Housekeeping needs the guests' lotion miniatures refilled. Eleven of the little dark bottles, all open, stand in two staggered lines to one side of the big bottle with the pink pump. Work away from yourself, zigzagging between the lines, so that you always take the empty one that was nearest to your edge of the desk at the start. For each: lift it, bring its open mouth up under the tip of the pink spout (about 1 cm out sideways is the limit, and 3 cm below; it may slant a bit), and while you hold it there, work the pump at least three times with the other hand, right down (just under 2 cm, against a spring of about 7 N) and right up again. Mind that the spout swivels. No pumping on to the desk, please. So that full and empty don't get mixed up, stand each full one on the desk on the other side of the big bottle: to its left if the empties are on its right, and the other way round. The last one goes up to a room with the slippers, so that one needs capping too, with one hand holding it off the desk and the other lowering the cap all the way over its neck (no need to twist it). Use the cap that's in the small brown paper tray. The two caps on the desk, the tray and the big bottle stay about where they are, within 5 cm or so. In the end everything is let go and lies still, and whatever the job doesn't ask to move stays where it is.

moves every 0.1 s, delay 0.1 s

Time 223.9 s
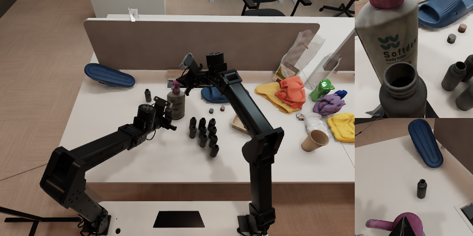C556 R500648397417543536540500592000 L493679373548549573585496447030

L526511473506509497490
L517506483505506498490
L517507486505505498490
L523512484505506498490
L529518479504508498490
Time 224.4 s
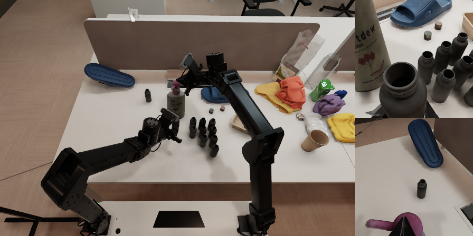C556 R500648397417543536540500592000 L502684363557543570578497438030

L519510486503506498490
L518510489504505497490
L522516488505507497490
L528523483505509498490
L519512489504506498490
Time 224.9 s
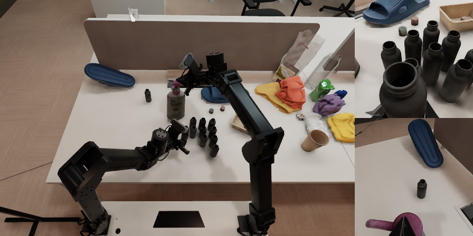C556 R500648397417543536540500592000 L513693357565538566572498431030

L517514494504505497490
L517522497503505497490
L516524495502505498490
L513516497503504498490
L511512500503502498490
